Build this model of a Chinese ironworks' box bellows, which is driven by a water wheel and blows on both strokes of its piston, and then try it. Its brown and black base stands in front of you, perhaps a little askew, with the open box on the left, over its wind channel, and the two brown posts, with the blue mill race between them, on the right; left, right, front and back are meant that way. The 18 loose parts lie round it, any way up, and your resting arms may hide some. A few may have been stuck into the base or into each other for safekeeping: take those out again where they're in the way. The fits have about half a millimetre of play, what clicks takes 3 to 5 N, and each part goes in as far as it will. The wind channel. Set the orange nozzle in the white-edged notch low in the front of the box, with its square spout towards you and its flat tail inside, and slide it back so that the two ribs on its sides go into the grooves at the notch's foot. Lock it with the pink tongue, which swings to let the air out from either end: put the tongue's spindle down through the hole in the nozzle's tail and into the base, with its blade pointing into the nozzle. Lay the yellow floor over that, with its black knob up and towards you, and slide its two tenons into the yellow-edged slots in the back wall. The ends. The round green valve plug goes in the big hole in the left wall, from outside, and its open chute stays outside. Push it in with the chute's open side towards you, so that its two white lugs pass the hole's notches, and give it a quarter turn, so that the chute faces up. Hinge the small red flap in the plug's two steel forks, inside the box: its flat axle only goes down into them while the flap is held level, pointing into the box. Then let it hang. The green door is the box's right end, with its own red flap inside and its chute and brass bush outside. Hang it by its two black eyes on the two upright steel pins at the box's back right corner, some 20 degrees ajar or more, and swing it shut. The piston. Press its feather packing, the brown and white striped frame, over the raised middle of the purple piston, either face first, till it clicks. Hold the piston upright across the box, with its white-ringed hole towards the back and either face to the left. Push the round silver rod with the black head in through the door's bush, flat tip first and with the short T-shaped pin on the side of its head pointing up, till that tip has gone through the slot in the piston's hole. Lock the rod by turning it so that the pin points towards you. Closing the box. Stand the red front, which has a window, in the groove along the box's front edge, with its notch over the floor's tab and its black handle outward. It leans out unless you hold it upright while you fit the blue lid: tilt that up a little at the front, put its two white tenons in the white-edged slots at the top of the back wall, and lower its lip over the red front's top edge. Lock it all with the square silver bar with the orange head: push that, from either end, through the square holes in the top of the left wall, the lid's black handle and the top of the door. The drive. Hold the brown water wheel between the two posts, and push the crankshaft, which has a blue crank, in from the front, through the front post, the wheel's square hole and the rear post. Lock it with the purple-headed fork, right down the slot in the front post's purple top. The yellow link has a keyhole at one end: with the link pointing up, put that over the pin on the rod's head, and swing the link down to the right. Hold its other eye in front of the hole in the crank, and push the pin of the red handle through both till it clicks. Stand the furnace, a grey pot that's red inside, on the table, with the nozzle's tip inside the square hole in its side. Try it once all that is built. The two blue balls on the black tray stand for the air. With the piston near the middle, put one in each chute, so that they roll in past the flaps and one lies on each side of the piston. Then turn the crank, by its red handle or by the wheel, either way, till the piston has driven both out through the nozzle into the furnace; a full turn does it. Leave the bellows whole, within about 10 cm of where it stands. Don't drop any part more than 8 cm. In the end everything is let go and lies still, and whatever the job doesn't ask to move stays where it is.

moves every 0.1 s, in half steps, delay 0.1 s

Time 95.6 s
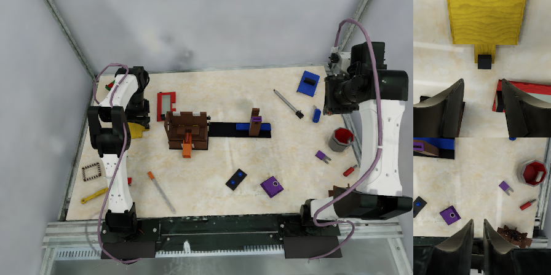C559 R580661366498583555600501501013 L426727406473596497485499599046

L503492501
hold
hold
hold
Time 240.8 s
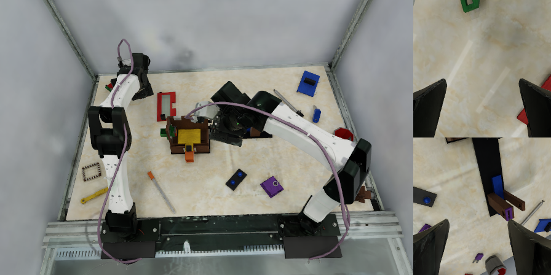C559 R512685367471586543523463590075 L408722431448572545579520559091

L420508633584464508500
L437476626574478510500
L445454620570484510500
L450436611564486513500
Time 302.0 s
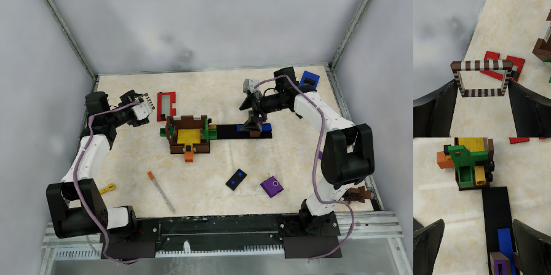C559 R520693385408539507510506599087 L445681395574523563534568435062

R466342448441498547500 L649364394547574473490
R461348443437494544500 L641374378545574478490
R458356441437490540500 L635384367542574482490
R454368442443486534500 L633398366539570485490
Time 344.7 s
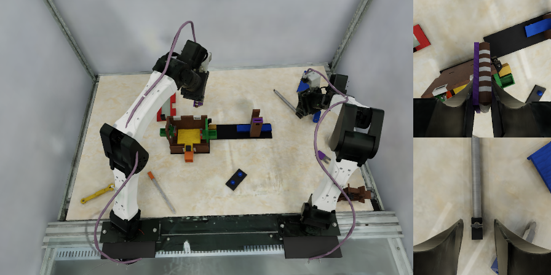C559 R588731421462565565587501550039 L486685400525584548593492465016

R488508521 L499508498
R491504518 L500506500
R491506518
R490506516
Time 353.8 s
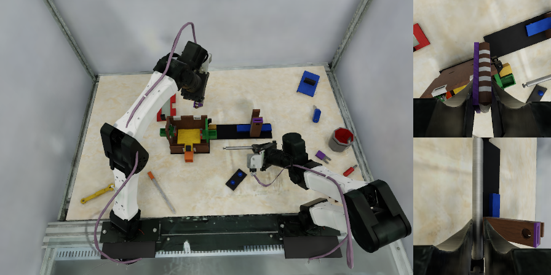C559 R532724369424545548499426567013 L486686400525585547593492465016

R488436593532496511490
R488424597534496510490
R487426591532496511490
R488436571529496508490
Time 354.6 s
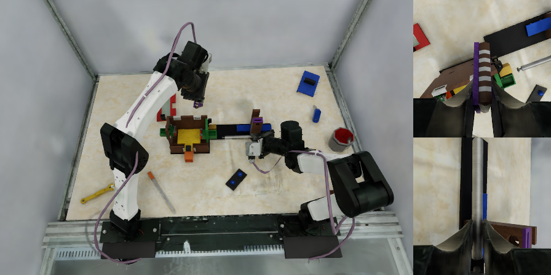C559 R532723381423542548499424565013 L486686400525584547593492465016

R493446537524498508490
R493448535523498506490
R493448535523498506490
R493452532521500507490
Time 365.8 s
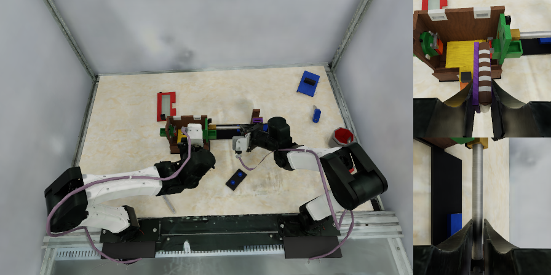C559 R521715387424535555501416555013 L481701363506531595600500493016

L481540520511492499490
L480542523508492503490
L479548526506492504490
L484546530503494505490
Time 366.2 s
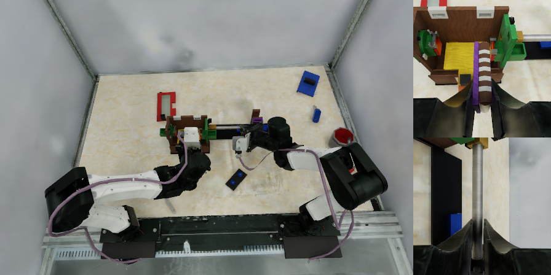C559 R521715387424535555501416555013 L480704365506526596600497495016

L486540536503496505490
L492532546501498506490
L494528552501498506490
L496528551499500507490
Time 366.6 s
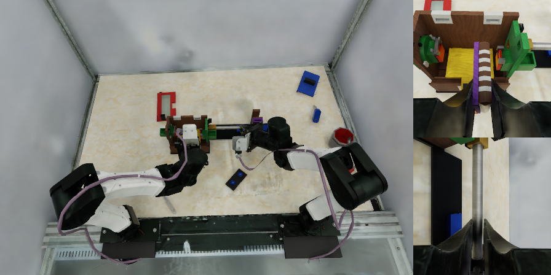C559 R521715387424535555501416555013 L478706371503525597600497498016

L502524550
L508514539
L510508531
L511506519
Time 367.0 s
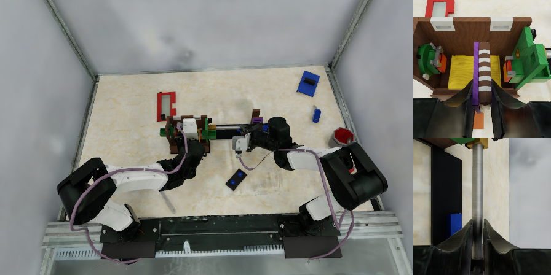C559 R521715387424535555501416555013 L477708376502526597600499498016

L509508513
L506510513
L503512512
L503512512
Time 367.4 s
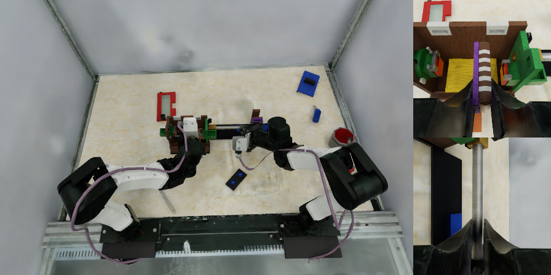C559 R521715387424535555501416555013 L478708377504526597600499497016

L502510508
L503504505
L502498504
hold
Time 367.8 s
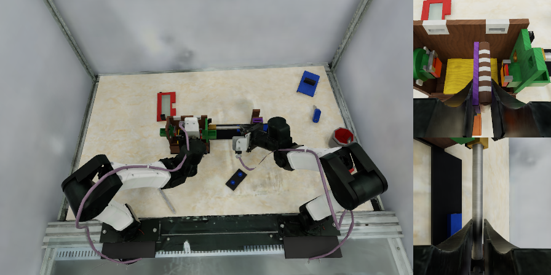C559 R521715387424535555501416555013 L478709378503526597600499497016

hold
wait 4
L500506504
L498508510503500501490
L499512516504500500490
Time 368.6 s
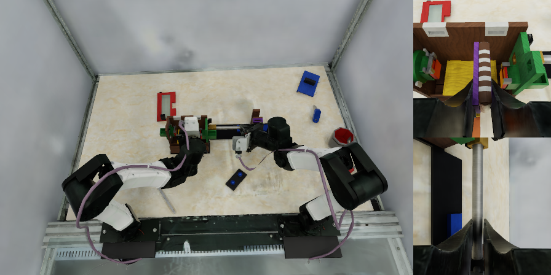C559 R521715387424535555501416555013 L478710379503525597600500497016

L500510518506502499490
L502510517506502499490
L501510515507502501490
L499510507
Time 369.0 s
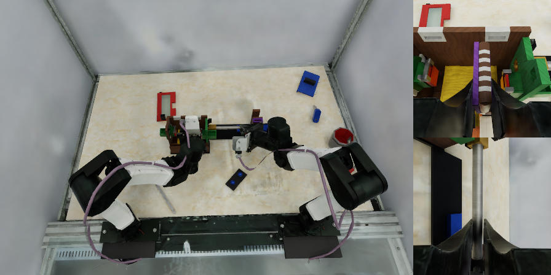C559 R521715387424535555501416555013 L478711382503523597600499498016

L496512506505502502490
L495512507
L494514505504502500490
L492518502
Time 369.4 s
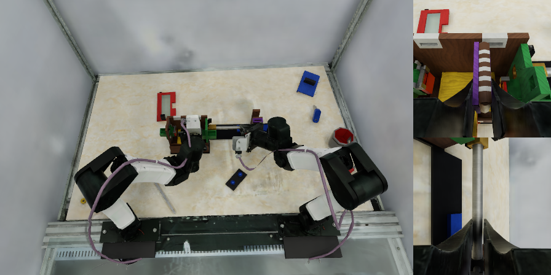C559 R521715387424535555501416555013 L479711385503520598600499497016

L493516499
L493518499
L493518499501502502490
L492520497
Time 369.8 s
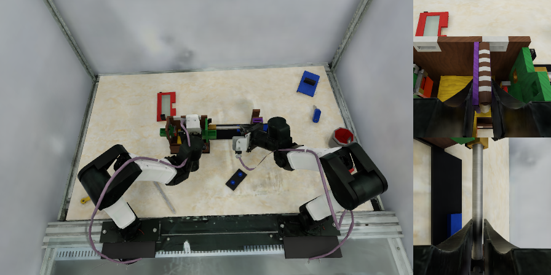C559 R521715387424535555501416555013 L479711386503518598600498497016

L491518495
L491518495
L491516495
L491516495
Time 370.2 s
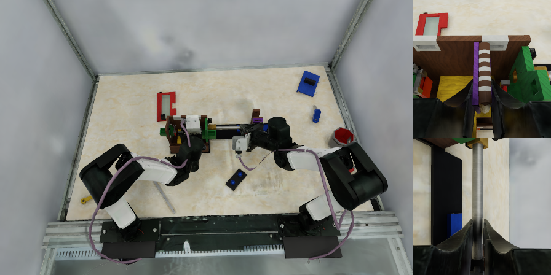C559 R521715387424535555501416555013 L479712386504517598600498496016

L491516495
L493512495
L498504496
hold
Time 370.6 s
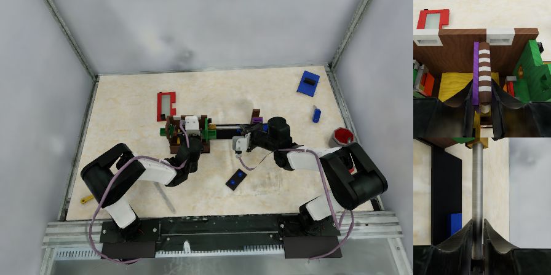C559 R521715387424535555501416555013 L478714386504518598600499496016

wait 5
L502504499
L503510501
L501512502
L501514502
L501514502
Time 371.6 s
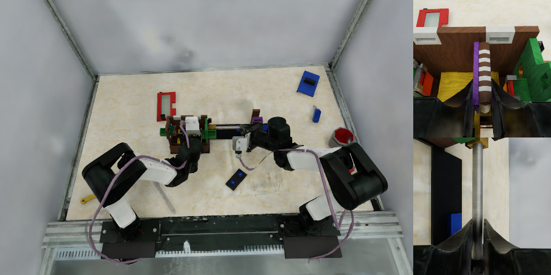C559 R521715387424535555501416555013 L478715386504518598600499496016

L501512502
L500512500
L498510501
L498508501
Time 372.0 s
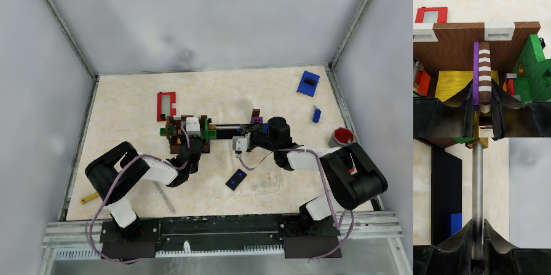C559 R521715387424535555501416555013 L478716386504518598600499496016

L498508501
L498510501
L498510501
L498510501
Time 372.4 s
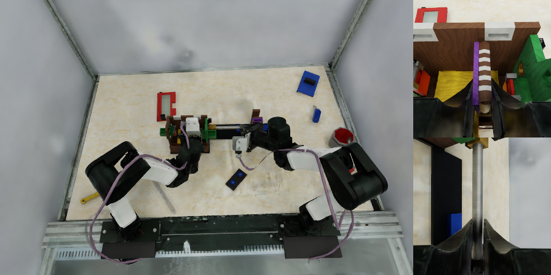C559 R521715387424535555501416555013 L478716386504517598600499496016

L498508501
L498508501
L498508501
L498508501
L498508501
L498508501
L498508501
L498508501
L498508501
L498508501
L498508501
L498506501
L498502501
L498500501501500502490
hold
L498498501
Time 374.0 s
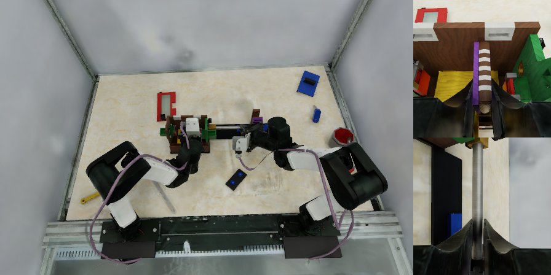C559 R521715387424535555501416555013 L478716386504517598600499496016

hold
hold
hold
hold
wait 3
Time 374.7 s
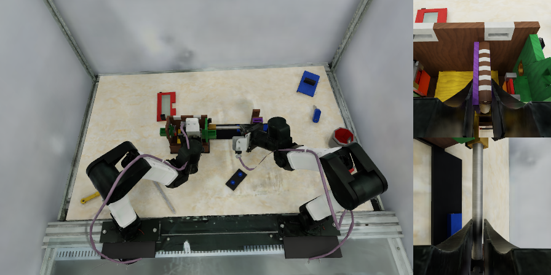C559 R521715387424535555501416555013 L478716386505517598600499496016

hold
hold
hold
L498498501
L498496501
L498496501
L498496501
L496496502
L496496502
L498496501
L498496501
L498496501
L498496501
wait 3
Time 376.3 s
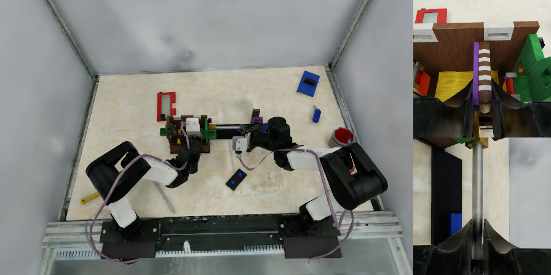C559 R521715387424535555501416555013 L478716386505517598600500495016

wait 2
R480500505 L498496501
R462502510498496501490 L498494501
R461500510 L498494501
R469500509487498502490 L498494501
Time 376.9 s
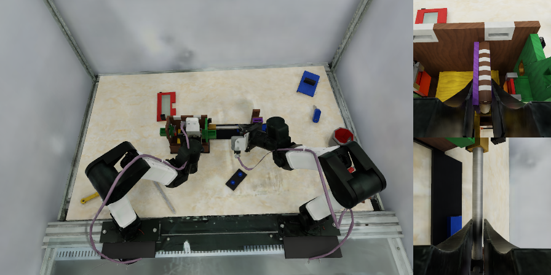C559 R518715387423535553501417556013 L478716386505518598600500495016

R482498509479502499490 L500494500
R487498509472502498490 L501494502
R488498508468502498490 L501496502
R493500508468502498490 L500496500
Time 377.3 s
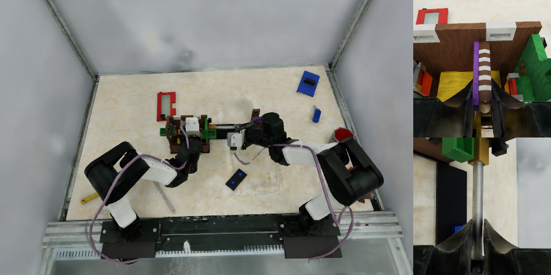C559 R515715387422540548502424565013 L478716386505518598600500495016

R495500507465502497490 L502496499
R495500504463502498490 L502496499
R493500504462500499490 L500496500
R495502503460502500490
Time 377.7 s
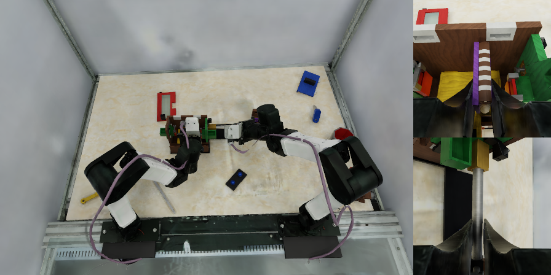C559 R514715388422548541500435576013 L478716386505518598600500495016

R496502502458502501490 L502496499
R496502500455502500490
R497502499453502500490
R497500499453502500490
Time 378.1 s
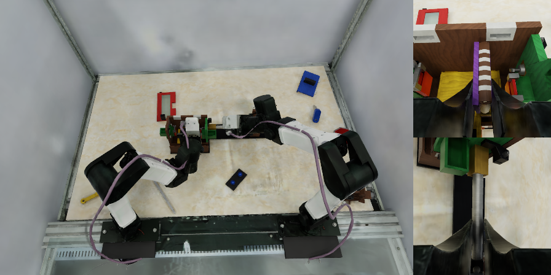C559 R512715388422555530500451587013 L478716386505518598600500495016

R499500498453502500490
R497500499453502499490
R495500498453502499490
R494500496453502499490
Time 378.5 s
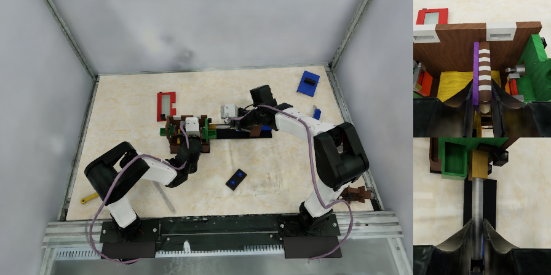C559 R511715388422560517499472596013 L478716386504518598600500495016

R496500495455504500490
R496500495464504500490
R494500496470504499490
R494500496479502499490
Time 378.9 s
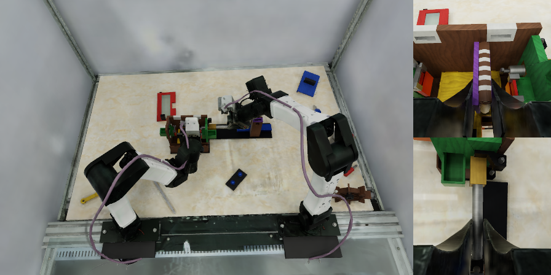C559 R509715388422563507500489599013 L478715386504517598600500496016

R494500496484502499490
R494500496487502500490
R495500498488502499490
R496500500491502500490
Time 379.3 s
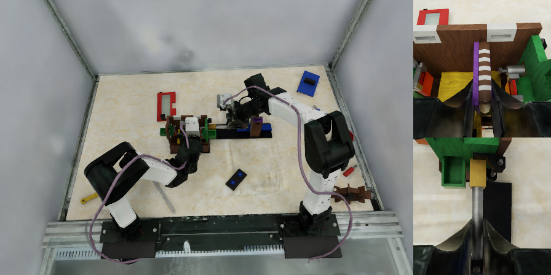C559 R508715388423563504501494600013 L478715386504517598600500496016

R497500499493500499490
hold
hold
hold
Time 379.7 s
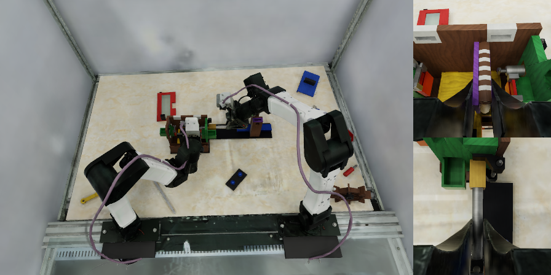C559 R508715388423563504501496600013 L478715386504517598600500496016

hold
hold
hold
hold
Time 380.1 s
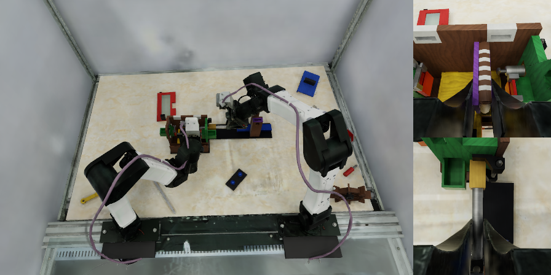C559 R508715388423564503501497600013 L478715386504517598600500496016

hold
R493502499
R487502500499500503490
R483502502
R479502502
R475500503
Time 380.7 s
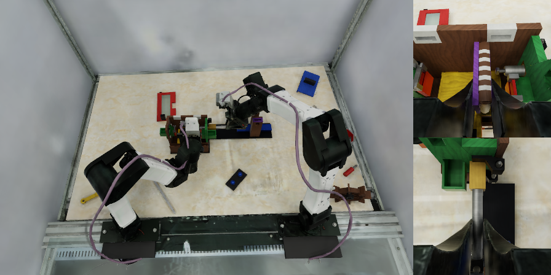C559 R508715388422563502502499600013 L478715386504517598600500496016

R472500502
R470498503
R472498502
R470498503
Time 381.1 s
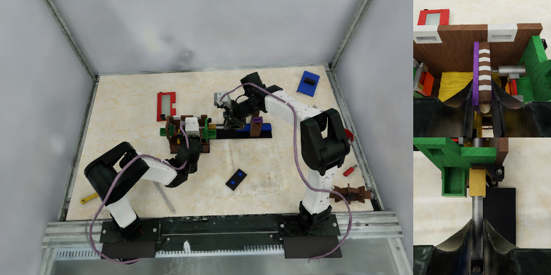C559 R506715388422563502502500600013 L477715386503517598600500497016

R470500503
R470500503506498499490 L505500502
R473498504506498499490 L507500501
R473498504507498501490 L509500500
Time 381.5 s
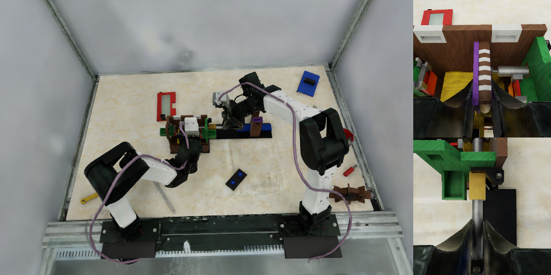C559 R505715388422563501503501600013 L476715386501517599600500499016

R473498504509498500490 L509500500
R473500504509496500490 L509502500
R473500504509496500490 L509500500
R473500504509496500490 L509500500
R475500503509496500490 L509500500
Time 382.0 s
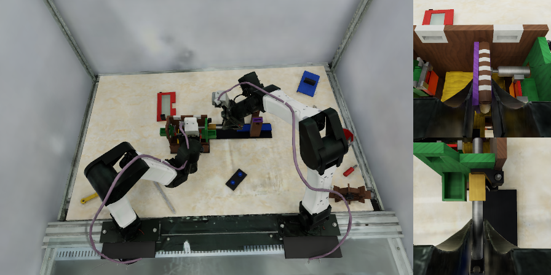C559 R504715388423563501503502600013 L476715386501517599600501499016

R475500503509496500490 L509500500
R476500505510496502490 L509500500
R476500505510496502490 L509500500
R475500503510496502490 L509500500
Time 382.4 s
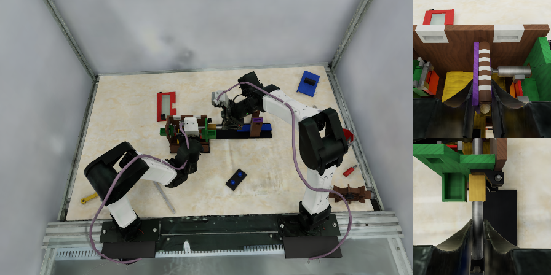C559 R504715388423564502503501600013 L476715386501517599600501499016

R476500505510496502490 L509500500
R478500504510496502490 L509500500
R478500504510496502490 L509500500
R476500505510496502490 L509500500
R476500505510496502490 L509500500
R476500505510496502490 L509500500
R478500504510496502490 L509500500
R486500503510496502490 L507500501
R495500503509498500490 L507500501
R495500503509498500490 L507500501
R499500503509498500490 L509500500
R505500502509498500490 L509500500
R510500502509498500490 L509500500
R514500502509498500490 L509500500
R519500502509498500490 L507500501
R521500501509498500490 L508502503
R522500500506500499490 L508502503
R521500498506500499490 L510502502
R521500498505500497490 L510502502
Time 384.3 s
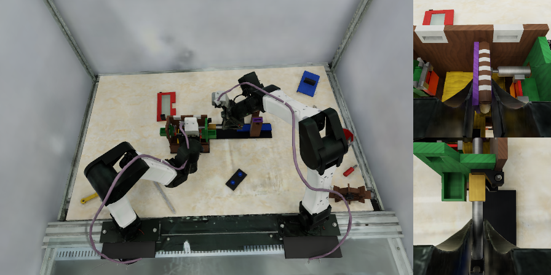C559 R504715388422563501502501600013 L476715386501517599600501498016

R521500497505500497490 L510502502
R521500497505500497490 L510502502
R521500497 L510502502
R521500497 L510502502
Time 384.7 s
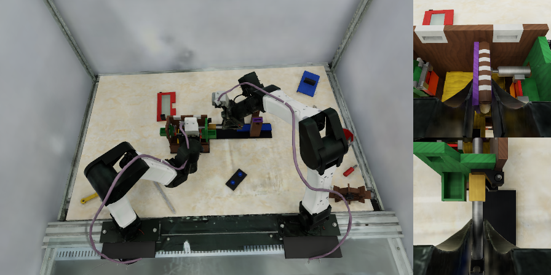C559 R505715388422563502502499600013 L477715386503517599600501497016

R518500496 L507502501
R512500497
R507500496 L496502502
R504500498 L492502502501494502490
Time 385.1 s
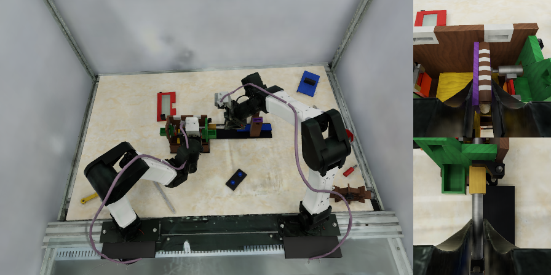C559 R507715388422563503502498600013 L478715386506517598600500494016

R504500498 L490502503501494502490
L490502503501492502490
L490502503501492502490
L492502502501494502490
L490502503501494502490
